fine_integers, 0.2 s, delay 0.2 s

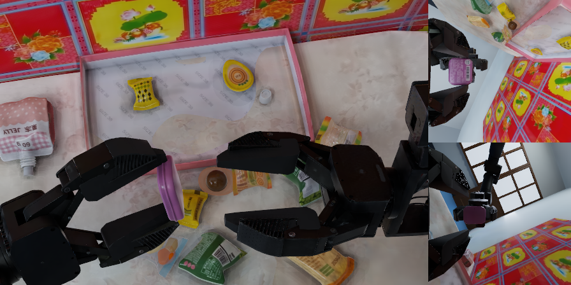R 391 15 181, 12 98 14, 92 -6 -39, 70. L 409 63 177, 31 -95 -2, 40 11 91, 60. Camera 171 57 790, 41 -7 -91, -16 -99 0
39121,1497,18061,-13212,-7577,-10475,6956,40878,6279,17709,14839,5764,-938,6023

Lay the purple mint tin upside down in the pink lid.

39425,1500,17962,-13151,-7514,-10532,6970,40911,6202,18041,14663,5742,-952,4952
